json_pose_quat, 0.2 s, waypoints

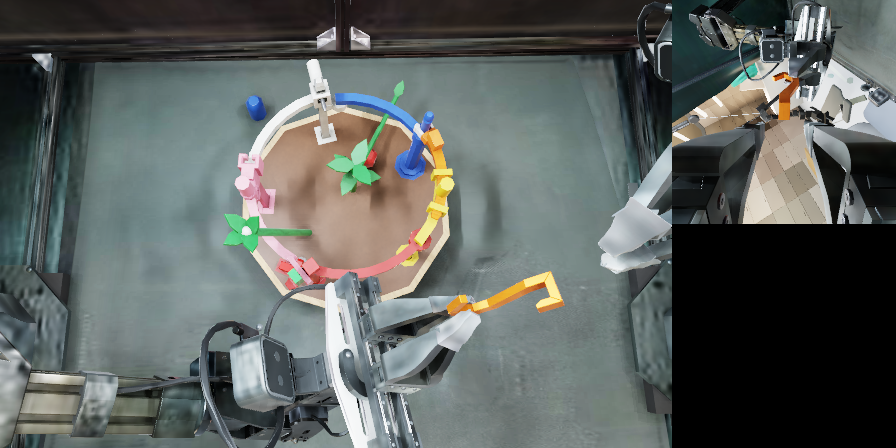R 56 -169 397, -45 83 -34, -20 -46 -87, 29. L 19 -79 345, 38 -59 71, 92 17 -35, 5. Camera 2 5 718, 22 1 -98, -1 -100 -1
{"right": {"position": [0.056, -0.169, 0.397], "rotation": [0.519, -0.816, -0.039, 0.252], "gripper": 0.029}, "left": {"position": [0.019, -0.079, 0.345], "rotation": [0.670, 0.091, 0.370, -0.637], "gripper": 0.005}}

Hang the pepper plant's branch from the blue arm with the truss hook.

{"right": {"position": [0.055, -0.168, 0.394], "rotation": [0.519, -0.813, -0.032, 0.263], "gripper": 0.030}, "left": {"position": [0.019, -0.079, 0.346], "rotation": [0.670, 0.091, 0.369, -0.637], "gripper": 0.000}}
